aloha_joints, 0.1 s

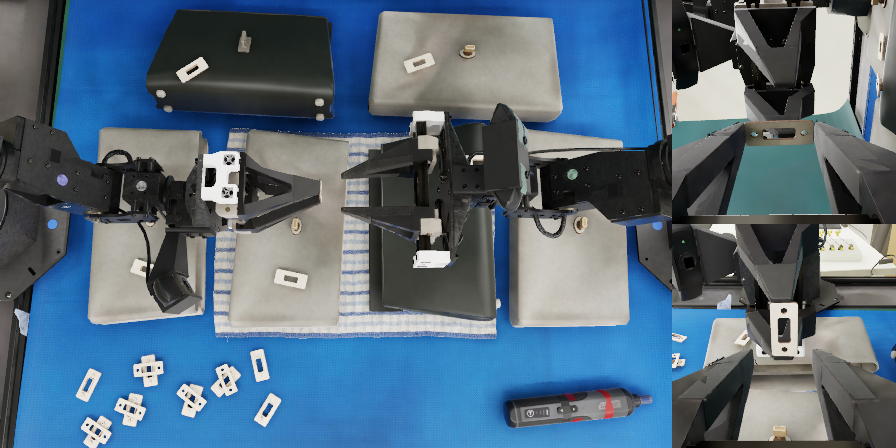R joints 0 3 48 -1 -50 1, -2 1 204, -1 100 -2, 100 2 1, 31. L joints -2 -3 58 -2 -55 92, -7 45 204, -1 -100 -2, 2 2 -100, 36. Camera -159 12 778, 21 1 -98, 1 -100 -1
[-0.035, -0.047, 1.021, -0.027, -0.959, 1.599, 0.61, 0.007, 0.059, 0.845, -0.020, -0.877, 0.012, 0.52]

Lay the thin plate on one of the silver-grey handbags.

[-0.033, -0.043, 1.025, -0.033, -0.965, 1.598, 0.42, 0.007, 0.059, 0.843, -0.020, -0.877, 0.012, 0.52]
